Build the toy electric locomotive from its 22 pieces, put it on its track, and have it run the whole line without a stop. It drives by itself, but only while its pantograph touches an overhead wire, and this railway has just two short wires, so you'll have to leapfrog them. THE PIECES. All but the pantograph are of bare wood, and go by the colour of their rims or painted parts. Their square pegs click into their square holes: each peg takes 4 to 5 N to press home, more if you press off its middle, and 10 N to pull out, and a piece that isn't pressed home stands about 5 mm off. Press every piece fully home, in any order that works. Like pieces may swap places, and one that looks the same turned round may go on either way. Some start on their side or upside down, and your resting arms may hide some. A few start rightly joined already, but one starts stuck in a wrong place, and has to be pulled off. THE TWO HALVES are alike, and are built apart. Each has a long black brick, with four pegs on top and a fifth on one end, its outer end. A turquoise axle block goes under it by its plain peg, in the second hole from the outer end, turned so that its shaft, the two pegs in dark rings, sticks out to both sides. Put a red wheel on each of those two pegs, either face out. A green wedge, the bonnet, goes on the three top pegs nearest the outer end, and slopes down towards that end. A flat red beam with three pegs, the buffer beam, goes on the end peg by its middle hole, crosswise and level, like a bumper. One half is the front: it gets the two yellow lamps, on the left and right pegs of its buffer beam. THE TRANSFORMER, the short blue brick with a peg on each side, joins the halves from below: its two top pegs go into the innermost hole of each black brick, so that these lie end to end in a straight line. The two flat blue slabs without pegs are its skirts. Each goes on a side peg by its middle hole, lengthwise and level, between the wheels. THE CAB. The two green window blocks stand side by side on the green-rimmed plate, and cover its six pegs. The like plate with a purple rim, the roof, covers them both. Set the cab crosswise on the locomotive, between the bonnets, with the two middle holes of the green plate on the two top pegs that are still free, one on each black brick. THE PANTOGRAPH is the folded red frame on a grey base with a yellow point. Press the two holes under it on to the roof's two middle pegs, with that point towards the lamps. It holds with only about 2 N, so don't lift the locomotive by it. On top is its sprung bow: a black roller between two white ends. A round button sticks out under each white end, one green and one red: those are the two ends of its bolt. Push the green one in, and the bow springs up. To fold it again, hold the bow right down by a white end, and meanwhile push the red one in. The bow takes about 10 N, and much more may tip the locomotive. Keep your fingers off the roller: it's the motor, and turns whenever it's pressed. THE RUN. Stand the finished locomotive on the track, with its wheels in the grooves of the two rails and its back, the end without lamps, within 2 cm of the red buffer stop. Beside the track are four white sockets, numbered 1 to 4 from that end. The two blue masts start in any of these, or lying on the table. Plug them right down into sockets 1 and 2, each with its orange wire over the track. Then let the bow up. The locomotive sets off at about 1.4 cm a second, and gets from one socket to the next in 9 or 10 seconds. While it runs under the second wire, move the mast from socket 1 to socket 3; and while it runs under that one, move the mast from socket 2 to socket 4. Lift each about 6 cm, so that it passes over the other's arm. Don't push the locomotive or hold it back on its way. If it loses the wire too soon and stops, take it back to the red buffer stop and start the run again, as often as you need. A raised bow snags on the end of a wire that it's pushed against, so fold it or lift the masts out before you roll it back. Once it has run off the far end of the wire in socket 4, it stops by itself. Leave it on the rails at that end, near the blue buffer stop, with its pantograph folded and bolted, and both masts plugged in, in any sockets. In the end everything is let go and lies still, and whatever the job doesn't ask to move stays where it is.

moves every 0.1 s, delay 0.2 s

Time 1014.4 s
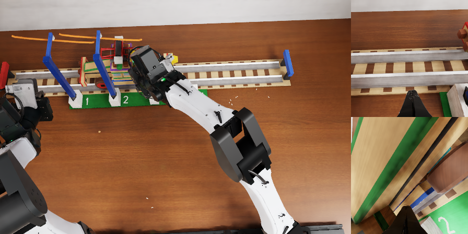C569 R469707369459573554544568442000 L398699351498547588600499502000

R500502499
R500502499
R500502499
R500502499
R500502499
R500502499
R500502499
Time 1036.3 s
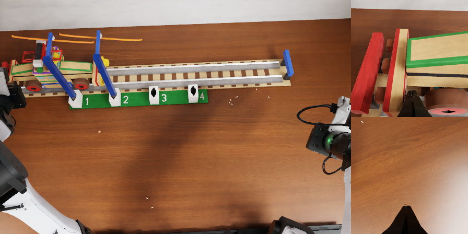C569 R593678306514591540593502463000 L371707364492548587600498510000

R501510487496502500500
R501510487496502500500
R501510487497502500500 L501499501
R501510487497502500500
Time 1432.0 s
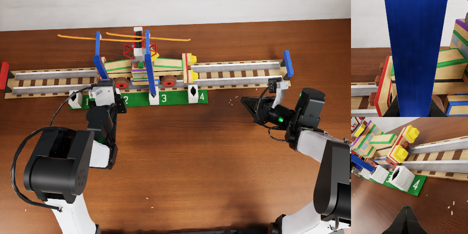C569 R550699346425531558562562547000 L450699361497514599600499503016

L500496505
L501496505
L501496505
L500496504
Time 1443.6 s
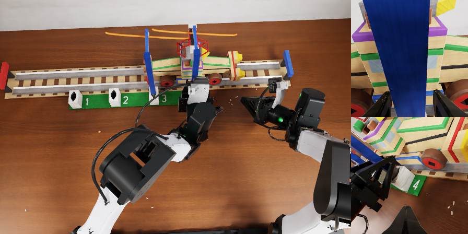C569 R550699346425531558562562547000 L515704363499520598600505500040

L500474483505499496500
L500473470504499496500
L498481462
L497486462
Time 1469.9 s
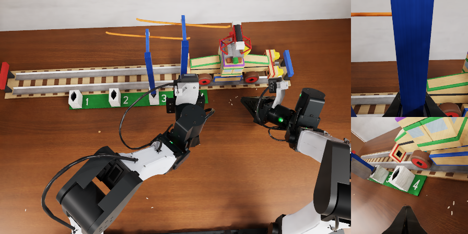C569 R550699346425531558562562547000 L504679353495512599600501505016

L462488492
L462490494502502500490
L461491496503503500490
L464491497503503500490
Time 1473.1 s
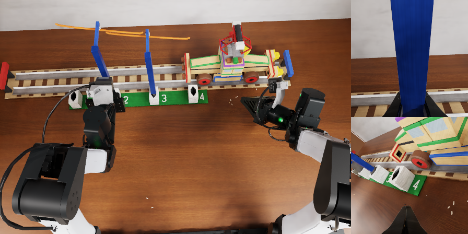C569 R550699346425531558562562547000 L451690358497511599600502503016

L498577482478501502490
L498574482478501502490
L498563484483500499490
L498559487486500497490
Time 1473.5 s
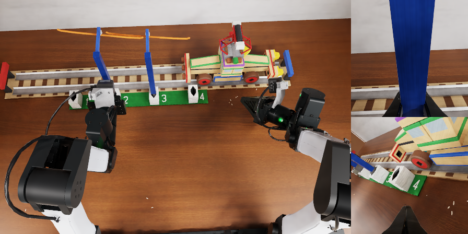C569 R550699346425531558562562547000 L450695358497513599600502503016

L499559487485501502490
L499552486486502507490
L499545487487502505525
L499542488487501503525
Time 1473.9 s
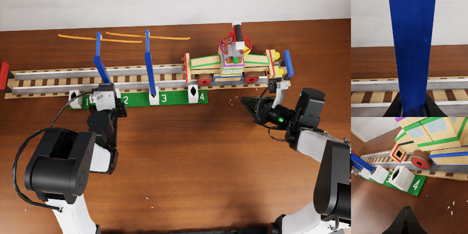C569 R550699346425531558562562547000 L450699358496513599600501504016

L500527492491501502518
L500506499498501500500
L501502487499500500500
L502500474
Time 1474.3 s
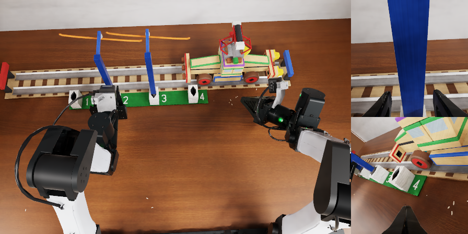C569 R550699346425531558562562547000 L450702357496516599600502503040

L507505461496500500500
L513510456494500500500
L511514468494500500500
L517516487494499500500
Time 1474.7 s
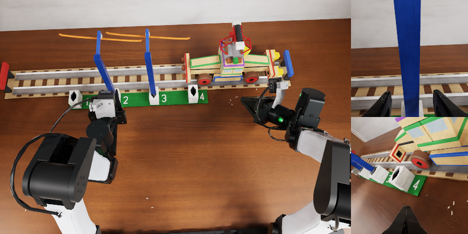C569 R550699346425531558562562547000 L452698350497512599600502503040

L526519501493498500500
L535521508492499500500
L522518508494498500500
L521521503493496500500
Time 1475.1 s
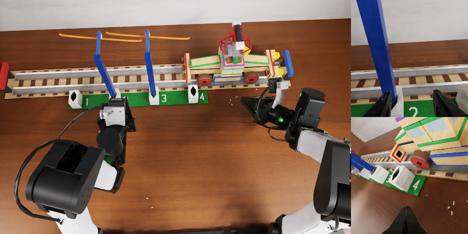C569 R550699346425531558562562547000 L460697346499513599600503500040

L527526499492496501500
L534525498492497501500
L533524501493497501500
L532524505493496502500
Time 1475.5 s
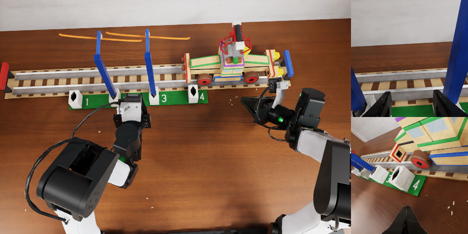C569 R550699346425531558562562547000 L472697348500514599600502500040

L526525505494496502500
L512526513494497502500
L498528520493497503500
L494529521493498503500
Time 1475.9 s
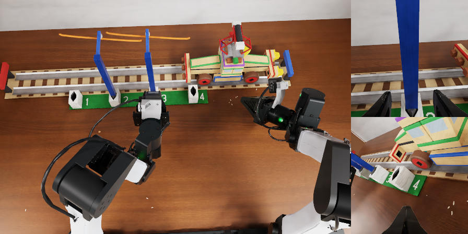C569 R550699346425531558562562547000 L484697351500514599600502500040

L492528519494499503500
L495529515493500503500
L498529510493501503500
L498527506493501503500
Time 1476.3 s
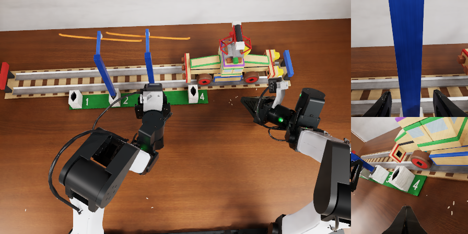C569 R550699346425531558562562547000 L483698357496514599600502503040

L498527504493501503500
L497526502493501503460
L497526500493501503460
L498526498493502503485
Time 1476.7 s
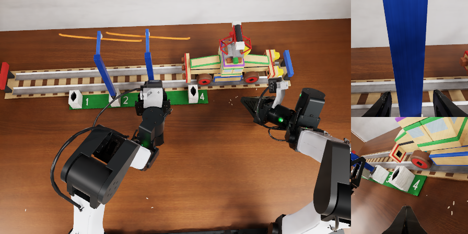C569 R550699346425531558562562547000 L483699360496514599600501504028

L498525498494501503484
L499523498494501502484
L499521498494501501490
L499516499496501500490
L499512499497501499490
L499512499496501499490
L499513499496501499490
L500512499496501499490
L499512499496501499490
L499512499497501499490
L499513499496501499490
L500513499496501499490
L500512499496501499490
L499512499496501499490
L500512499497501499490
L500512499496501499490
L500513499496501499490
L500512499496501499490
L500499500501500499490
L499485501506498498490
L499486501505498498490
L500488501504499498490
L500489502504499498490
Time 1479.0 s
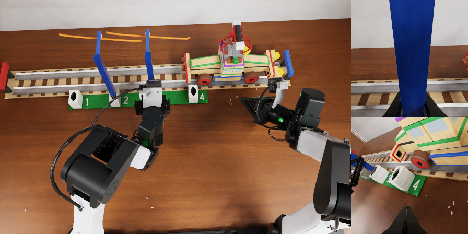C569 R550699346425531558562562547000 L483698360496513599600501504016

L499488502504499498490
L499489502504499498490
L500489502504499498490
L500489501504499498490
L500489502504499498490
L499489502504499498490
L499489502504499498490
L500489502504499498490
L500489502504499498490
L500489502504499498490
L499489502504499498490
L499489502504499498490
L500490502503499499490
L500490502503499499490
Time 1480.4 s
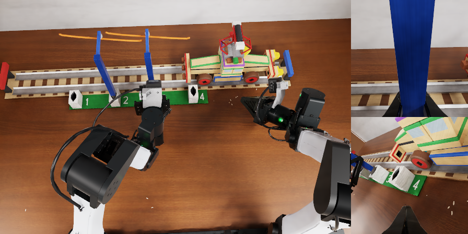C569 R550699346425531558562562547000 L483698360496513599600500504016

L500490502503499499490
L500490502503499498490
L500490502503499498490
L499490502503499498490
L499490502503499499490
L499490502503499499490
L500490502503499499490
L502465502510499497490
L504440502518499496490
L502426500518499495490
L501413499518499495490
L501422500515500495490
L500435499512500495490
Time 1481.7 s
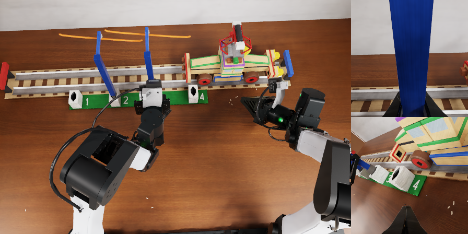C569 R550699346425531558562562547000 L483693359495508600600501505016

L500462498504501499490
L501482499498501502490
L502484501497501502490
L492488492497501503490
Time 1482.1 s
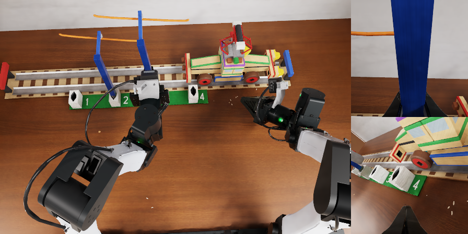C569 R550699346425531558562562547000 L482676358495500600600497505016

L482491483497501503490
L481492482
L472496485499501502490
L467499486498502503490
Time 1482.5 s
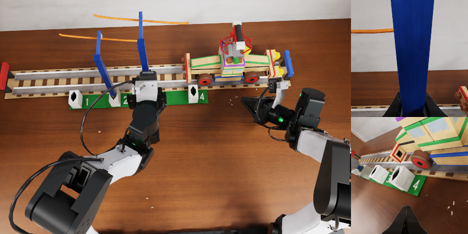C569 R550699346425531558562562547000 L480675355495505600600501505016

L466499486498502503490
L465494488500503502490
L465492490502504501490
L467494491502504501490
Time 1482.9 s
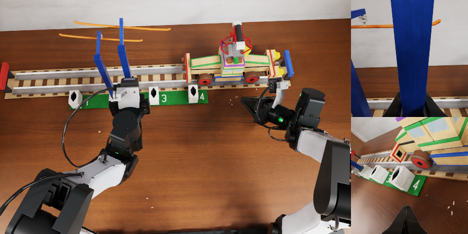C569 R550699346425531558562562547000 L467675350493507599600503507016

L467496493501505502490
L468496495501506502490
L470496496501506502490
L471496502501507502490
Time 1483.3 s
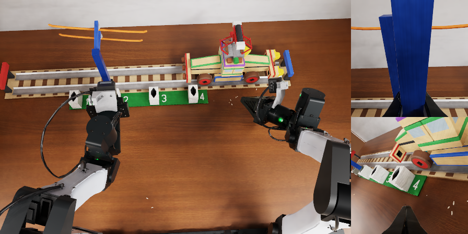C569 R550699346425531558562562547000 L453674347491506599600504508016

L472495508501507503490
L471493512502507503490
L471494516502507503490
L470495520503507503490
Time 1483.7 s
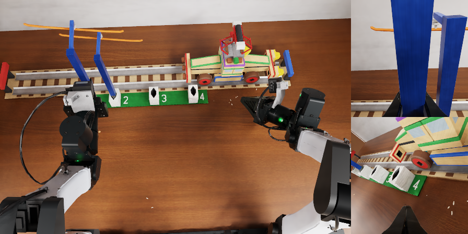C569 R550699346425531558562562547000 L439673347491505599599505509016

L471494520504507503490
L473497523505507503490
L474501527505507504490
L480504525504506503490
